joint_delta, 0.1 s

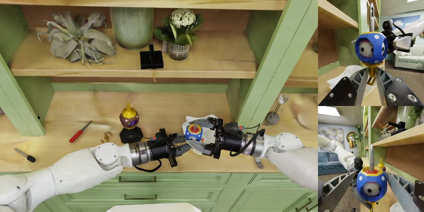R joints -16 -23 -17 -77 91 -33 65, 463 -137 218, 25 97 0, 97 -25 0, 74. L joints 30 -54 5 -83 -67 -23 -24, 465 -144 162, 24 -97 -2, -97 -24 1, 14. Camera 2 2 909, 65 -4 -76, -3 -100 2

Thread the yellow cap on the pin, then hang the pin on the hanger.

R505535502520502514541499 L500500500500500500500486
